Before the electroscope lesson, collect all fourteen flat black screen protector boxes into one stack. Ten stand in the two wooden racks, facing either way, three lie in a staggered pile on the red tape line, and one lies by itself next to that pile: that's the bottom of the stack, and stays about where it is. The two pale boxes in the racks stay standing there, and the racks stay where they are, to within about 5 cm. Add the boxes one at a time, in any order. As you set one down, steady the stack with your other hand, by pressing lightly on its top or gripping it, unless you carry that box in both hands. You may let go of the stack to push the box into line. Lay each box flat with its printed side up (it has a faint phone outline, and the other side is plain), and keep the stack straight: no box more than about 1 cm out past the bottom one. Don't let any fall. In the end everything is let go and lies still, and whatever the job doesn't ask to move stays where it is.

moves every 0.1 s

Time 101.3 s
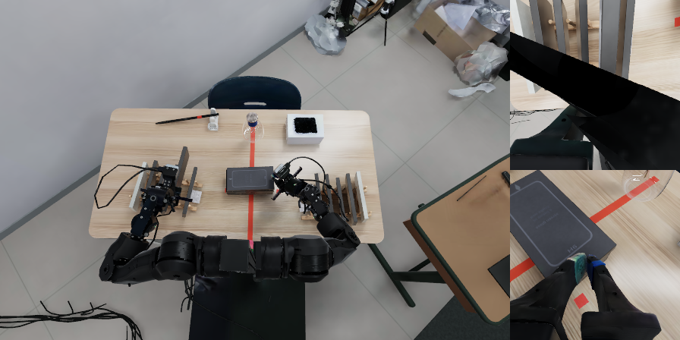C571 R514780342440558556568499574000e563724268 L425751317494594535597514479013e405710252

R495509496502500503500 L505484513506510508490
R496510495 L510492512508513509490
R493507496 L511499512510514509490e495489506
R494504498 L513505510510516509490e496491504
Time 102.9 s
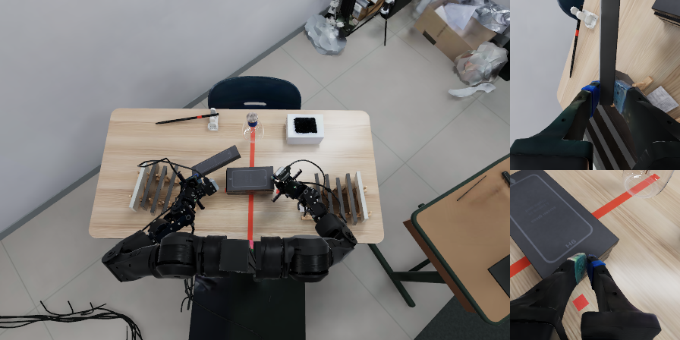C571 R514783341439555557568500573000e562725268 L446756334508559581536574443013e405711256

R497502498 L524510504511515507490
R499502498 L526511503511514507490
L526510503512514508490
L527511502512514507490
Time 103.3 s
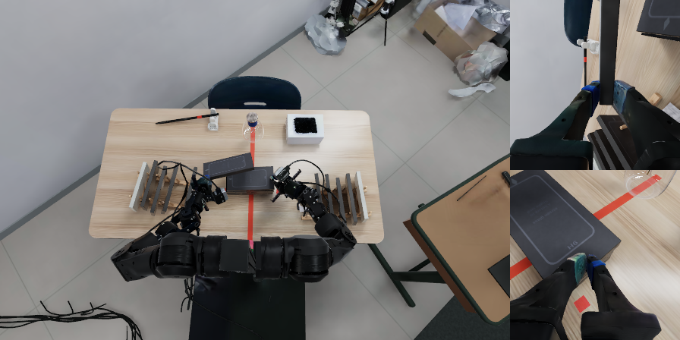C571 R514783341439555557568500573000e561726268 L456761334520547586515585450013e408716256

L525510502511513506490
L516506502507508504490
L512506503505506503490
L511507503505505502490
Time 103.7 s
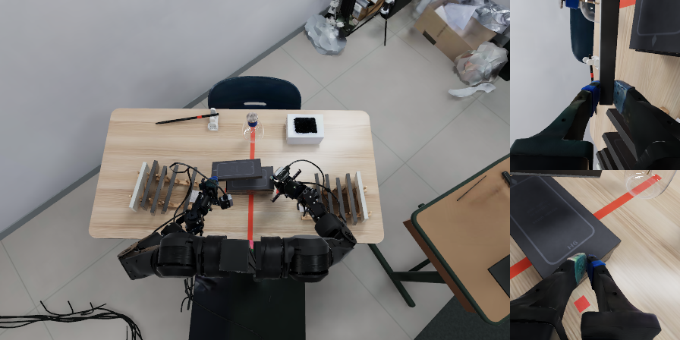C571 R514783341439555557568500573000e561726268 L462764335527541587503590456013e411720257

L510508502505504502490
L507504502503503501490
L504504502
L503505502
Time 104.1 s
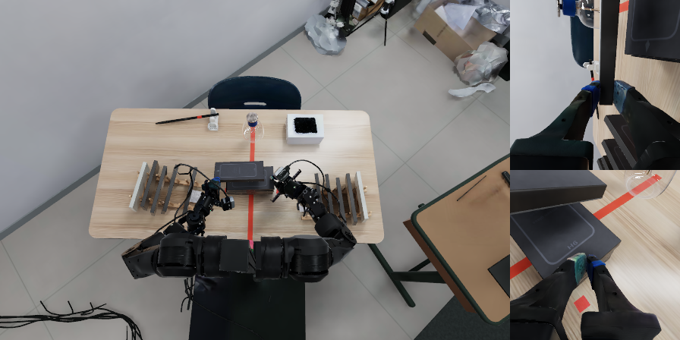C571 R514783341439555557568500573000e561726268 L463767335529540587500591459013e412721258

L503506501
L503506501
L502506502
L502504501
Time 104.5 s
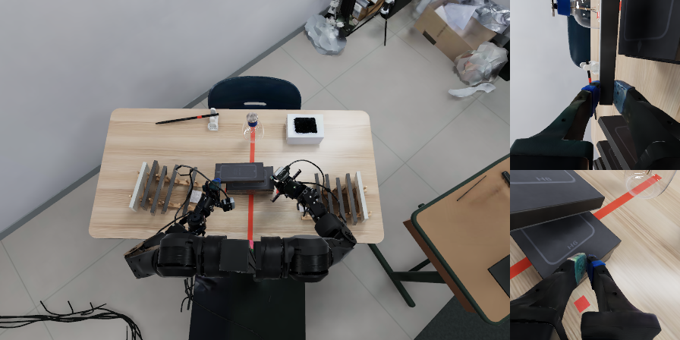C571 R514783341439555557568500573000e561726268 L463770335529540587500591458013e413723258

L503500501e505504497
L503499502e504504497
L502499501
hold
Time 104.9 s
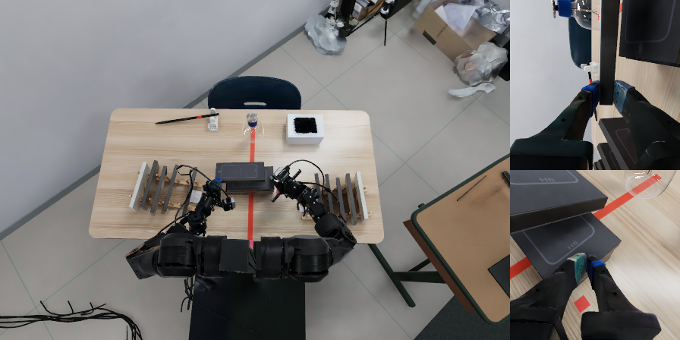C571 R514783341439555557568500573000e561726268 L464770335530539587500591459013e414724257

hold
hold
hold
hold
